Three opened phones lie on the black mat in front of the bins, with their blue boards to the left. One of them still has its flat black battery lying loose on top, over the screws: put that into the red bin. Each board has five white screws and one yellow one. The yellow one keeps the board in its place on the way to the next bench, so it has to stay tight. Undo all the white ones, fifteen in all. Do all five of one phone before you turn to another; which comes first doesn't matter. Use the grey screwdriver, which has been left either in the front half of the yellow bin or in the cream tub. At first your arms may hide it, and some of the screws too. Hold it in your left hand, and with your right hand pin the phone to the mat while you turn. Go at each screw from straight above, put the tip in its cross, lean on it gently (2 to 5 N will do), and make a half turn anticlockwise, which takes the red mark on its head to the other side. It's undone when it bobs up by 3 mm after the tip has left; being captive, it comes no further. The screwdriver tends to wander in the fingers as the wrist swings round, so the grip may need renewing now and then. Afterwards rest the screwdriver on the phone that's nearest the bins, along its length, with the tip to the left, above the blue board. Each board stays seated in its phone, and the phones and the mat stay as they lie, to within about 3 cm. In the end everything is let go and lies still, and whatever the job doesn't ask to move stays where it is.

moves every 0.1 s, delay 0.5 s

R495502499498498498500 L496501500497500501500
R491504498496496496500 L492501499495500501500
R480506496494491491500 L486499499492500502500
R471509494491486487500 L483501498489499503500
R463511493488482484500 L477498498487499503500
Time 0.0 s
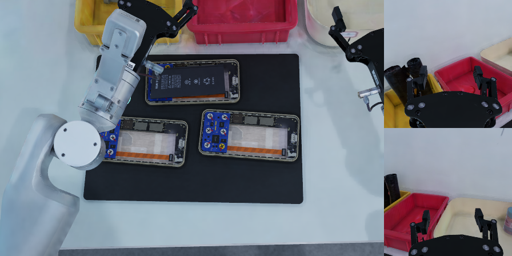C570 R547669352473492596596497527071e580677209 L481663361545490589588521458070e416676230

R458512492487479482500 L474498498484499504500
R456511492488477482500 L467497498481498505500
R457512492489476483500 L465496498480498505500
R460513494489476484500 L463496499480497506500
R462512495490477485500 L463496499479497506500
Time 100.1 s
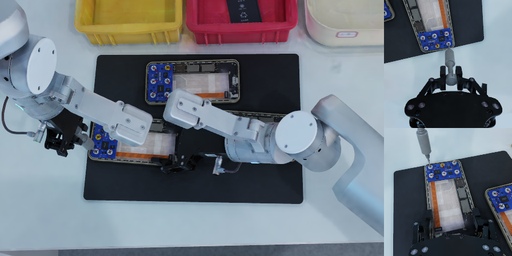C570 R471710316418554520524500597063e581665247 L444688312501600501478501402014e392591260

R500503500 L499503499499478500490
R500503500 L499502499499480500490
R500503500 L499502499500481500490
R500503500 L498502498500481501490e511475504
R500503500 L498502498499481501490e509483503
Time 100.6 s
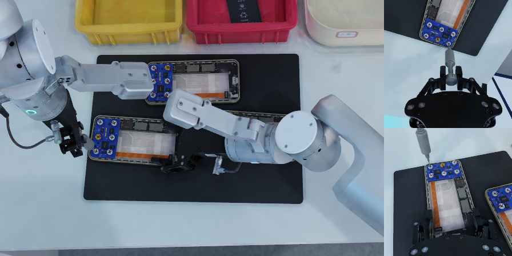C570 R471710316418554520524500597063e581665247 L444688312501600501531501405014e390596260

R500503500 L498502499499484501490
R500503500 L499502500499486501490
R500501500 L499494500499492501490
R500499500 L499485499e505483497
L499488500e504486497
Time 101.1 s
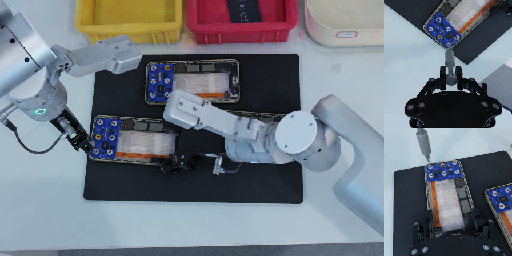C570 R471710316418554520524500597063e581665247 L445688312501600501564500423014e392592261

L499495502
hold
hold
hold
R500493501 L500495500501520500490
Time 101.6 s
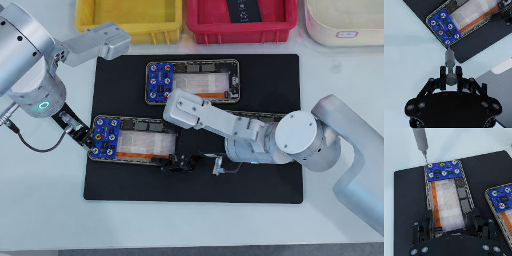C570 R471710316418554520524500597063e581665247 L445685312500600500576500435015e395587261

R500486502 L500490499501540500490
R504482508 L500490497500551500490
R507479515 L497491495500560502490e508475493
R513486523 L492493491499564505490e505481493
R516492527 L490496489498564506490e500491493
R520494532 L490499490499560506490
R522494534 L495500495500550503490
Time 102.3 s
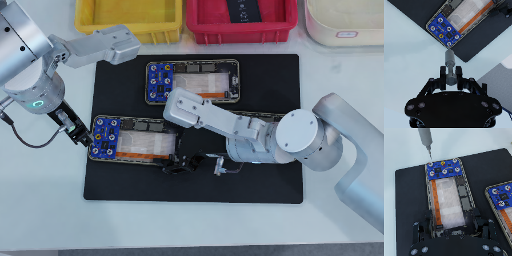C570 R472709316419556519524501597063e582664248 L446683313502600503558501419014e395585260

R523493535 L504500508500545501490e496513504
R523494534 L510500519501544501490e500519513
R519493532 L523501537501543500490
R516493529 L531500550501544501490
R510493521 L536502560502544501490
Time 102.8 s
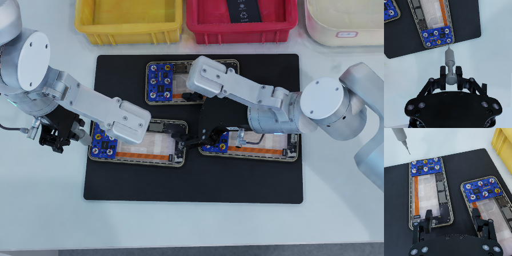C570 R481706326419555519523501597063e584661252 L445682311501600502461502408014e397580259

R507493516 L536505562501543501490e549527541
R501496509 L531508552501543501490e543534534
R497498505 L527509542501543500490
R495500502 L515509521500543501490
R496501501 L509510507499545501490
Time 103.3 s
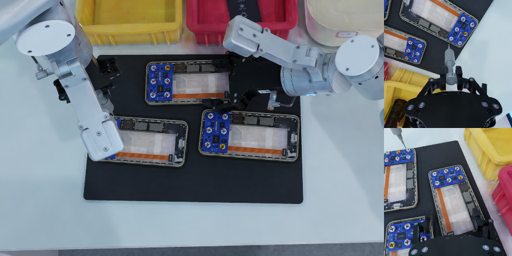C570 R493706340419556519524501597063e583656257 L455681328500600503405501470014e406585269

R496500501 L496505500499536504490e518484501
R496497501 L493502495497527504490e512488500
R496495501 L493501493497517504490e508491500
R496495501 L495500496498507503490
R496495501
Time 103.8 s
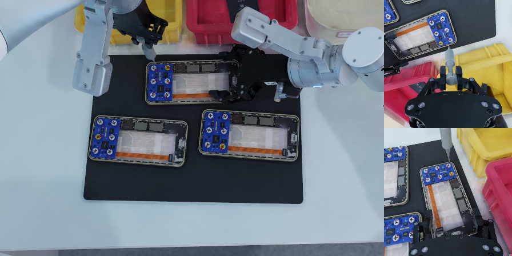C570 R495708343419555520524500597063e582655259 L469685348503600507408500539014e424595281

R496495501
R496496501
R498497501
R499498501
hold
